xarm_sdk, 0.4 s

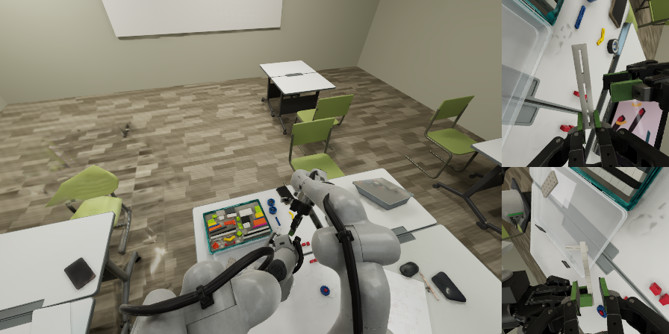R 465 -176 153, -62 35 -70, 61 -36 -71, 33. L 411 -198 132, 61 -36 -71, 61 -36 70, 16. Camera -55 5 1137, 70 4 -71, 7 -100 1
right.set_servo_cartesian([464.6, -176.4, 153.0, -134.7, 0.4, 60.2])
right.set_gripper_position(318)
left.set_servo_cartesian([410.6, -197.7, 131.6, 135.2, 0.3, 59.5])
left.set_gripper_position(157)

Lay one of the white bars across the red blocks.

right.set_servo_cartesian([452.0, -169.1, 140.0, -134.9, 0.1, 59.5])
right.set_gripper_position(313)
left.set_servo_cartesian([410.7, -197.7, 131.6, 135.2, 0.3, 59.6])
left.set_gripper_position(0)
